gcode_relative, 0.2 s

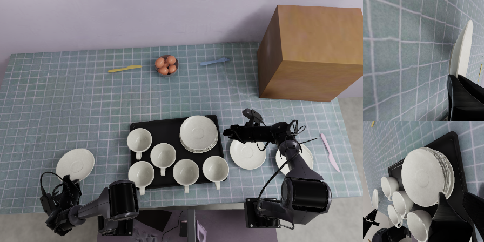R 288 -184 121, 28 63 -72, -17 -71 -69, 29. L 135 431 82, 65 17 -74, 75 5 66, 4. Camera -7 5 1033, 37 0 -93, -5 -100 -2

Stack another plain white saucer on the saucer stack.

T1 G91 G1 X-1.1 Y-9.9 Z2.7 A-0.8 B-1.7 C0.0 S32.9
T2 G91 G1 X14.0 Y-6.7 Z13.1 A0.4 B-1.0 C-2.4 S0.0
